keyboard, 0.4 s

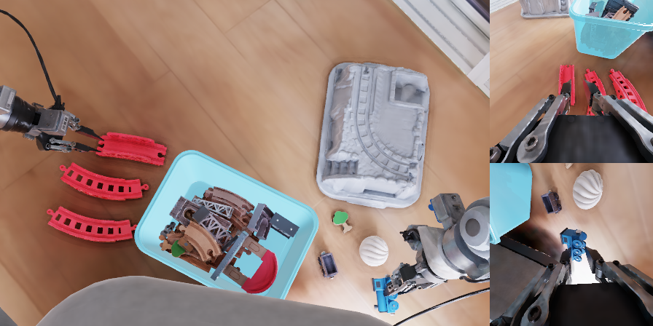R 281 1085 29, -30 91 -30, 94 34 10, 27. L -298 1085 320, 71 70 -12, -18 1 -98, 23. Camera 1203, 0 97 25, 100 0 0

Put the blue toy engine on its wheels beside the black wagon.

R> d30 f38 s16 k2 q2 l2 x27
